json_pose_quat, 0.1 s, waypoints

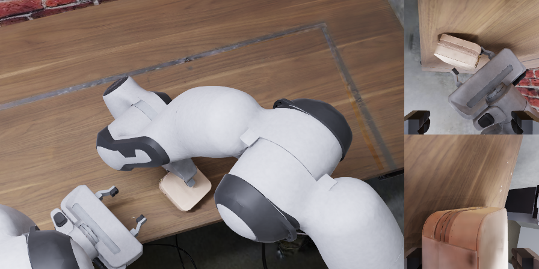R 416 5 54, -58 -31 -75, -67 -35 66, 77. L 352 139 145, 47 -87 -17, 88 48 0, 78. Camera 56 56 1127, 38 -11 -92, -29 -96 0
{"right": {"position": [0.416, 0.005, 0.054], "rotation": [0.303, 0.802, -0.483, -0.179], "gripper": 0.077}, "left": {"position": [0.352, 0.139, 0.145], "rotation": [0.553, 0.390, 0.658, -0.330], "gripper": 0.078}}

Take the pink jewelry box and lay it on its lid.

{"right": {"position": [0.423, 0.008, 0.048], "rotation": [0.300, 0.803, -0.483, -0.181], "gripper": 0.078}, "left": {"rotation": [0.553, 0.391, 0.657, -0.332]}}
